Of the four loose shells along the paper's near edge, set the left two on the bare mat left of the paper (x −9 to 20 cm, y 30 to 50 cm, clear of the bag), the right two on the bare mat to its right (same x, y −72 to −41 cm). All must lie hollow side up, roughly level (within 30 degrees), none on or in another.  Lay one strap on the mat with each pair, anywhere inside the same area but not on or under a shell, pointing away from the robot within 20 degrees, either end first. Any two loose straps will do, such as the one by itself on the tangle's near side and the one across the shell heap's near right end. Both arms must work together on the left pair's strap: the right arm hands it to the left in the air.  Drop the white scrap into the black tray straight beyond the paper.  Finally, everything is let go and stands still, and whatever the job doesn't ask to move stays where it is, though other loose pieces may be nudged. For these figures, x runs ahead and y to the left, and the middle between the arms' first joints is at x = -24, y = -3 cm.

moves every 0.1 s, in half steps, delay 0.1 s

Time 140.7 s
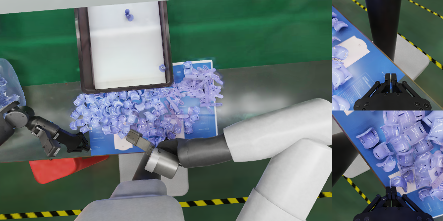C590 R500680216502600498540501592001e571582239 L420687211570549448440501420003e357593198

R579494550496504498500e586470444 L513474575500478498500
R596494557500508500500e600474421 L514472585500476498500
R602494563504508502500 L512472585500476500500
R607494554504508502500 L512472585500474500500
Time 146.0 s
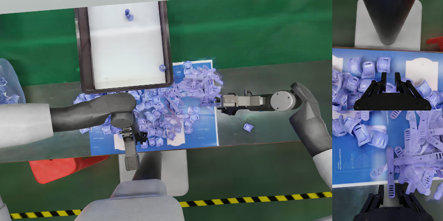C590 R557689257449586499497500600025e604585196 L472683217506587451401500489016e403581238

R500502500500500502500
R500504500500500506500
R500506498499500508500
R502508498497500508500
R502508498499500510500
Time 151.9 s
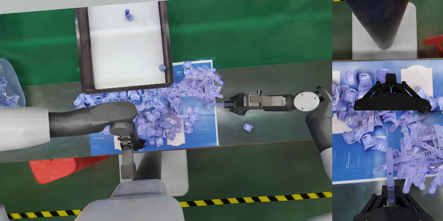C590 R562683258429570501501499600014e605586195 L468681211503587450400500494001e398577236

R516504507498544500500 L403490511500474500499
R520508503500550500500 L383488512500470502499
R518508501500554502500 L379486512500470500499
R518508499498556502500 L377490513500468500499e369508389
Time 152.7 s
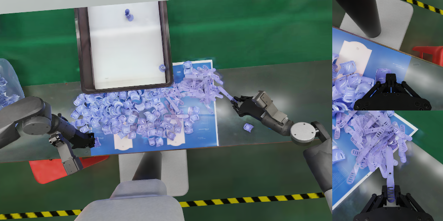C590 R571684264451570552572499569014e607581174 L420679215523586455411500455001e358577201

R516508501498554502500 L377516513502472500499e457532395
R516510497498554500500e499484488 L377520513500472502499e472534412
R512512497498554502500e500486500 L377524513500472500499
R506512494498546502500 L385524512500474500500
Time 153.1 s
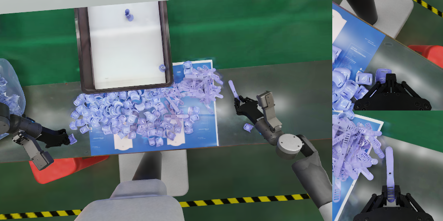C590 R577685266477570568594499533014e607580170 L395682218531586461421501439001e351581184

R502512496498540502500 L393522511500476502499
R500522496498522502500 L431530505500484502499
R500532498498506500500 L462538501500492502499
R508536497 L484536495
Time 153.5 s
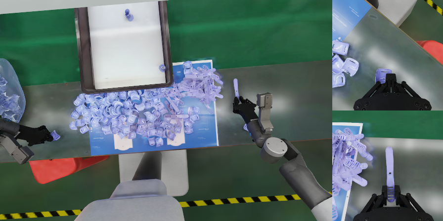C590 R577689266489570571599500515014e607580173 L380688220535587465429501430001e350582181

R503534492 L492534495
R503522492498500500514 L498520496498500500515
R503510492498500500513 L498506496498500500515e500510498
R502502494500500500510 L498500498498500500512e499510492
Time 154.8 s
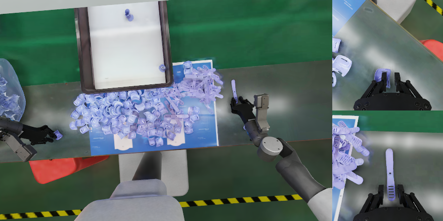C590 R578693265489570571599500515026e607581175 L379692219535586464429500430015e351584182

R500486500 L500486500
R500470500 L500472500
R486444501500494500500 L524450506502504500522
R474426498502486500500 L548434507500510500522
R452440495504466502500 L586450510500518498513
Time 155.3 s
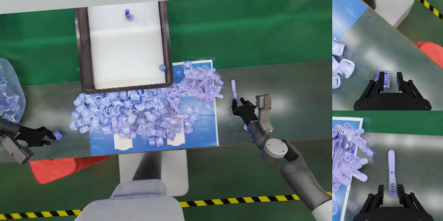C590 R576686264487571569598500519026e607579170 L382685218534586462427498431029e350583181

R437464486502448502500 L609476512500522496500
R433480479500444500500 L620486506496526496500
R433486477500444498500 L618488504496526498500
R429490477500444498500 L620490502496526498500
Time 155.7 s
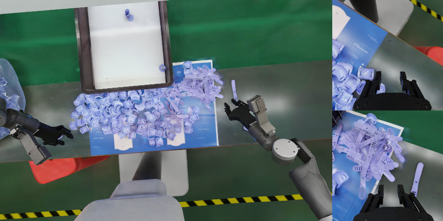C590 R560679259459570558581500558026e606577166 L406679221529585455417499444036e354581193

R429492477500442500500e505502536 L620492502496526498500e549484606
R424496475502442500500e505506544 L618496502496526498500e562484611
R420502472500444500500 L612498502496526500500
R414506472500444500500 L614504502496524498500
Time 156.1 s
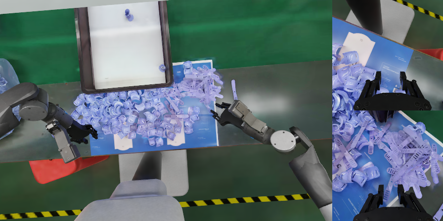C590 R546678253440571538554500584026e607579172 L428678221523583449409499458036e364580210

R412508474502442500500 L618508504496522498500
R416510474500446500500 L618510504496520498500e606504590
R421510478502450500500 L618512504496520498500e617504580
R445506486502464502500 L610516506498522500500
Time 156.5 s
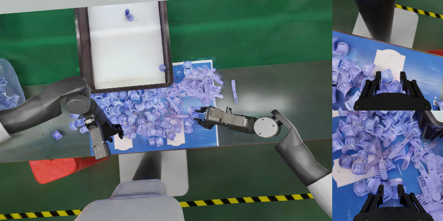C590 R526681245430571507511500599026e606585185 L455679222516580443404500473036e385583230

R464502494500478502500 L614518504498522500500
R486500501500490500500 L610516502498520500500
R496498506 L604516501498518498500e620520528
R502498506 L574512503498512498500e591506516
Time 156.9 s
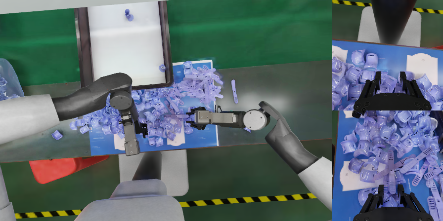C590 R522681244429570500501501600026e605587191 L478682222508579439401500487036e407587239

R500498504 L544510503500508500500
R500498504 L516506503
R500498504 L506502498
R500498504
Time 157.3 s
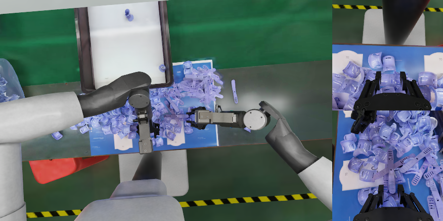C590 R522681244429570500501501600026e605587191 L483683223506579439400500490036e417588240

R500498504
R500498504
hold
hold
hold
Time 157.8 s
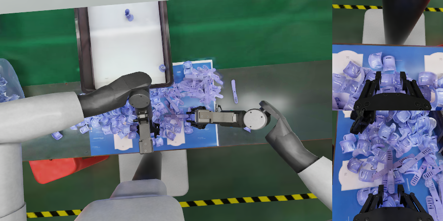C590 R522681244429570500501500600026e605587191 L483683223506579439400500490036e417588240

hold
L498502498500496500500
L498502496498494500500
L498502496498492500500
L498504494498490500500e498486500
L498504494498492500500e498484500
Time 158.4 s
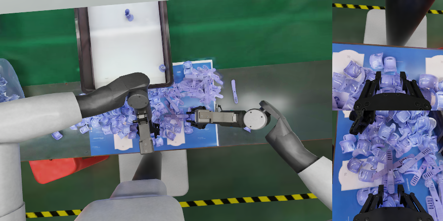C590 R522681244429570500501500600026e605587191 L484684221511578438401501484036e415588240

L494502498500494502500
L498500496500492500500
L498502496500490500500
L496502496500490500500
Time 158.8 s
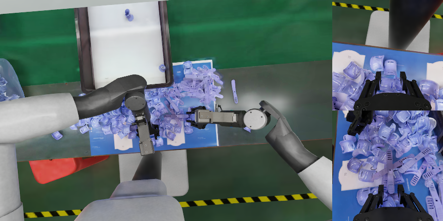C590 R522681244429570500501500600026e605587191 L484684220514578438402500479036e414586240

L496502496500492500500
L496502498500492500500
L498502498498490500500
L498502498498490500500
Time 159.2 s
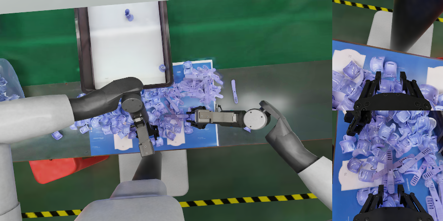C590 R522681244429570500501500600026e605587191 L484685219518577439404500472036e411586240

L498504496498492500500
L498506494498492500500
L498508494500492500500
L496512496
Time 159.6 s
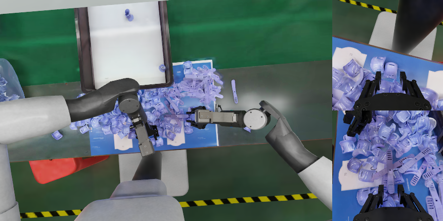C590 R522681244429570500501500600026e605587191 L484685219522577440406501466036e409587239

L496514498
L498514498
L498514498
L498514500e498520498
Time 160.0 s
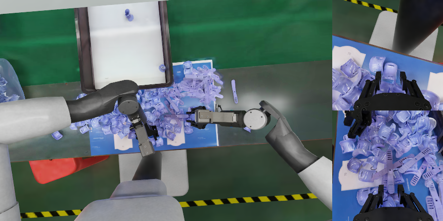C590 R522681244429570500501500600026e605587191 L484688218522577440406500466036e409588239

L498512500e498520498
L502508500
L500508502
L500508502
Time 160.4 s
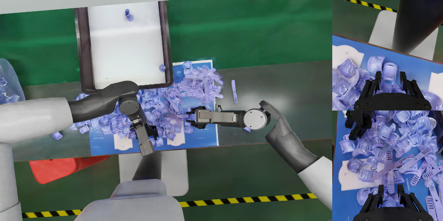C590 R522681244429570500501500600026e605587191 L484690218522577440406500466036e409590239

L500506500
hold
hold
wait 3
R496514500 L500500500500502500484
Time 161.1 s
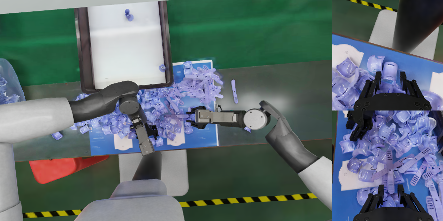C590 R522681244429570500501500600026e605588192 L484691218522577440406500466036e409591239

R492528501500498500500 L500500500500502500484
R494532496 L500502500500500500490
R498530496 L500500500500500500494
R500526494 L498488500500500502494
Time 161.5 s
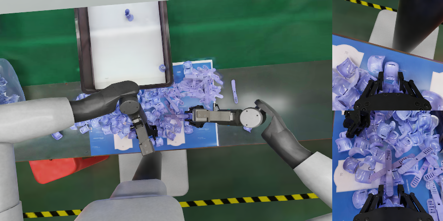C590 R521686245429570500500500600026e604590195 L484691218522577440406501467027e409590239

R500522494 L496476498500500502494
R500516496500498498482 L494450500500500500504
R500510496500498498482 L492430499
R500506496500500500488 L494440502
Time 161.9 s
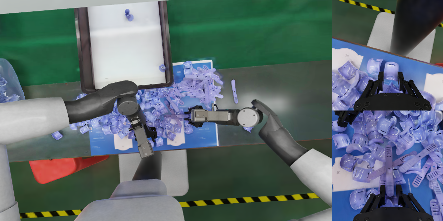C590 R520689245429570500499499600014e604591196 L483682217521576439406499467027e407587239

R502504496498500500495 L496458502
R500494494498500500495 L498478502
R498486496500500500495 L500490504
R492464497 L500496502
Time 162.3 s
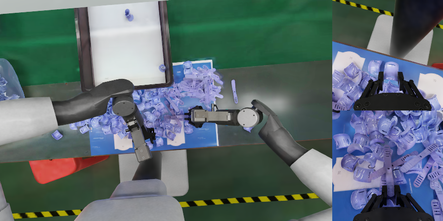C590 R520688245429570499499500600014e604590195 L482678217521577439406500467027e405582239

R488448499 L500496502
R488456501
R490470499 Le508484503
R496486498500500500504 Le508484503
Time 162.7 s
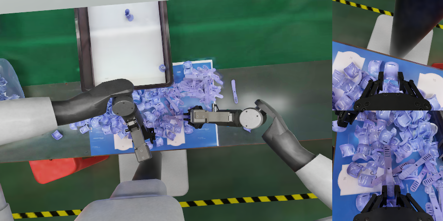C590 R518680244429570500499500600014e605588193 L482677217522576439406500466027e405582239

R498494500500500500490
hold
R500500500500500500504
hold
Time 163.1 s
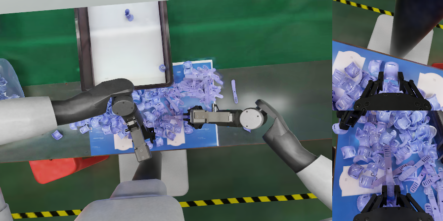C590 R518679245429570500499500600014e605588192 L482677217521577439406500467027e405580239

L486498505504500500500
R500500498500500500490 L471496512506500500500
L434490527512500505500
R500500498500500500504 L405486538518502507500
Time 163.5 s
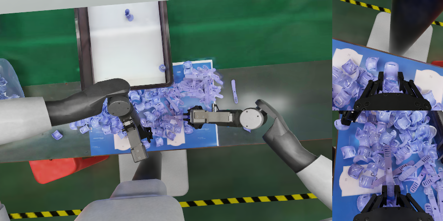C590 R518679245429570500499500600014e605588192 L476676220520580443405500468027e400576237

L389482544522502508500
L385480546524502508500
L381482542524502508500e408472443
L379484538524502508500e406486435
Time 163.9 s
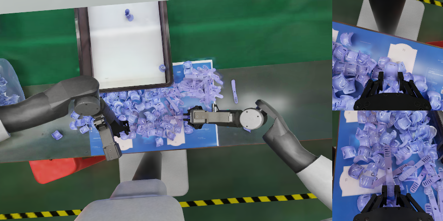C590 R518679244429570500499500600014e605588192 L454673228514588455405500470027e387568230

R500500500500500500490 L382490528526504504500
R500500500500500500504 L380494522530508506500
L379500512542514505500
L381502508552520504500e386542346
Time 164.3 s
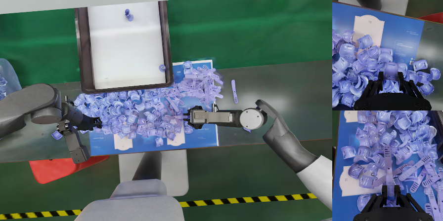C590 R518679244429570500499500600014e605588192 L425673236506598481402501479027e366568207

R500500500500500500490 L384506492552520502500e391580306
L389512486552520500500
R500500500500500500504 L389518478550520499500
L385518478550518499500
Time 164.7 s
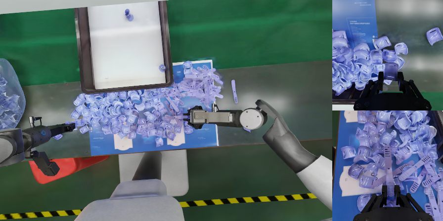C590 R518679244429570500499500600014e605588192 L400675236502598520400503499027e351581169

L379520476556518500500e568550242
L364526468562518502500e590486272
L345530449568518503500e593436310
L332536430574522503500e574408365
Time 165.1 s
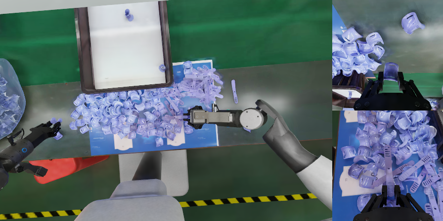C590 R518679244429570500499500600014e605588192 L384676240508584553400506506027e357588137

L353542416564524506500e543418427
L386544412554524506500e513448481
L431554427536518502500e487478521
L459560449522508502500
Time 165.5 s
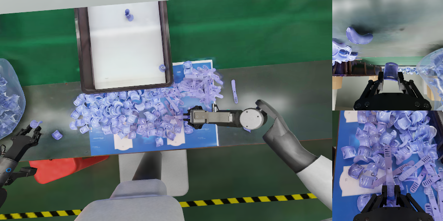C590 R518679244429570500499500600014e605588192 L364682232514558580402500517027e361580130

L484554473510502499500
R500500500500500500490 L496538496510500499500e451494601
R500500500500500500504 L498522500504500500517e455480597
L513524485494506500517
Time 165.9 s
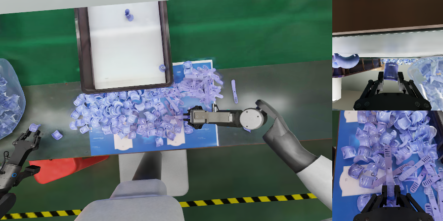C590 R518679244429570500499500600014e605588192 L363689230515552584402500518031e355580140

L497508490498500500512
L496502498
hold
hold
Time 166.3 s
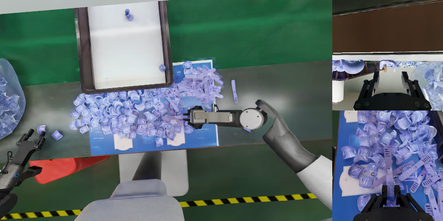C590 R518679244429570500499500600014e605588192 L363690229516553583402500518043e353580145

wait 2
R500500500500500500490
R500500500500500500504
R488498499 L500484500
R478494500 L500468500
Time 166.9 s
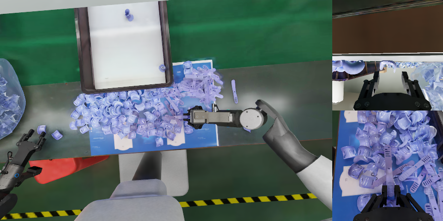C590 R518679244429570500499500600014e605588193 L363689229516553583402500518043e354578143

R460488501 L514448503492494493484e518454465
R450486503500498500500 L530434506485486485484e525436464
R444484502 L557442510474480474490
R444482502500496502500 L569456511466474468500
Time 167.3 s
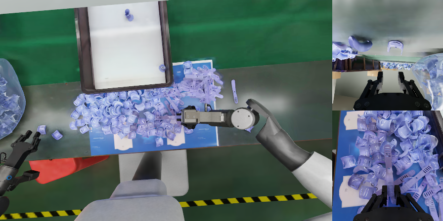C590 R510677245429571499499500600014e604589196 L367681229514560579401510510028e357571137

R444482502 L579454518466474466500
R446484502500496500500 L579456520464472467500e506472504
R444484502 L579456522464474467500e495482518
R444482502502496500500 L583462516464478465500
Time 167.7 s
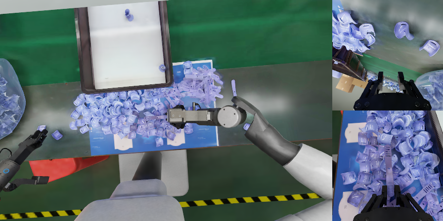C590 R497674245429571497497501600014e601592203 L384672231516579560410537477028e360566134

R446484500 L579464520464478465500
R446484502500496502500e482524529 L579462524464478463500
R446484502e480526531 L578466525466474468500
R446486500500498502500 L574472525468472474500
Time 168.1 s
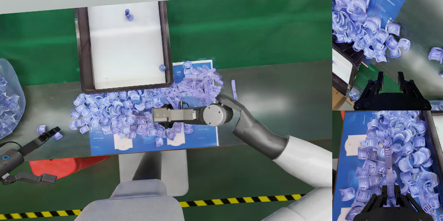C590 R486671245429570496495500600014e597595210 L400666233529587539430547446028e356571142

R446486500500496500500 L581476522468472472500
R444484498 L583478522466472470500
R456486503 L583484522466474468500
R466490502 L585486524466474468500
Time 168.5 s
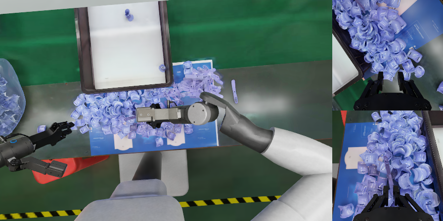C590 R476668245429570495493500600008e593598217 L418663237543587523456543421028e351578154

R482494503 L585492522464472467500
R500500500 L500500500500500500500
R500500500 L500500500500500500500
L520496499489488491500
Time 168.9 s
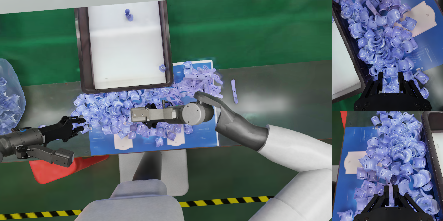C590 R474668245429570495493500600008e592599218 L425661238551584518470537412028e350582162

R496498498 L514500505
hold
hold
R506512502500496500518
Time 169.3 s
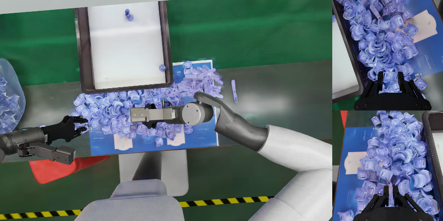C590 R474668245429570495493500600008e591599219 L427661239552584517471536411028e349582163

R512524503500492500518
R526548508500486500512
R534566508498478500500
R532560508498484498500
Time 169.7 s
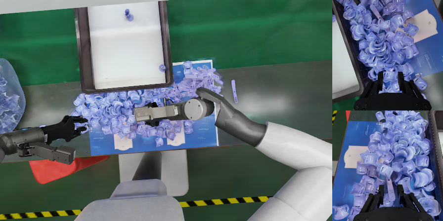C590 R478675246429570487481500598025e590600220 L427661239551584517471536411028e349582163

R522542506500492498500
R510520501
R504510498
R502504498
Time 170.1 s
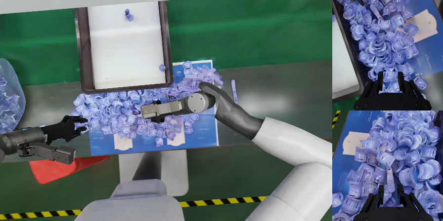C590 R480680247430570485478499597025e589601221 L427661239551584517471536411028e349582163

R502504498
R502504498
R502504496
R502502496
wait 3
R496506498498498500500
R492510497498494500500
R492508497
R492508499500496498500
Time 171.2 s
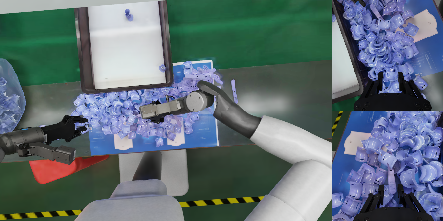C590 R479681247431570482475500597025e588602222 L427661239551584517471536411028e349582163

R490510499
R490510499500496500500
R492512499
R490512497500496500500
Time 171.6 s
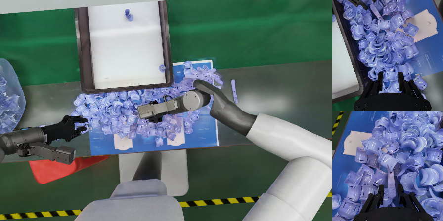C590 R478683246432570480473500596025e586603224 L427661239551584517471536411028e349582163

R490510497500494500500
R494512498
R498516500
R498516500
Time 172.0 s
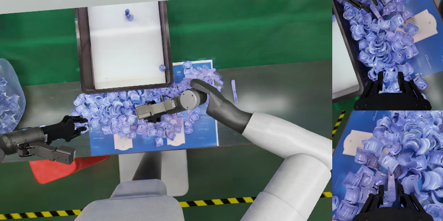C590 R476685246432570479470500595025e584604225 L427661239551584517471536411028e349582163

R498512500
R500510500
R500512500
R500512500
